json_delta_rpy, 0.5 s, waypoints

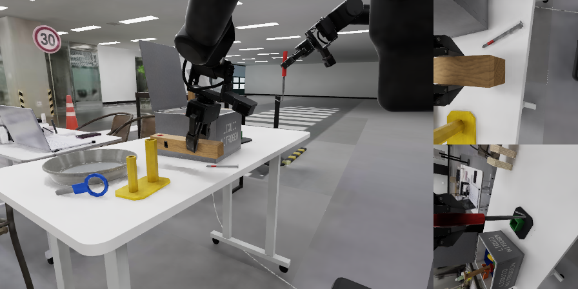R 403 -245 320, 62 45 -64, -58 82 1, 18. L 405 316 83, 29 -3 -96, -13 99 -7, 36. Camera -48 826 240, 59 -78 -23, -80 -60 0

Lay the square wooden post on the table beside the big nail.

{"right": {"position": {"x": 0.0, "y": -0.1, "z": 0.0}, "rotation": {"roll": 0.1, "pitch": 0.0, "yaw": 0.1}, "grip": 0.03}, "left": {"position": {"x": -7.0, "y": 8.3, "z": -53.1}, "rotation": {"roll": 4.1, "pitch": 0.5, "yaw": -3.5}, "grip": 0.21}}
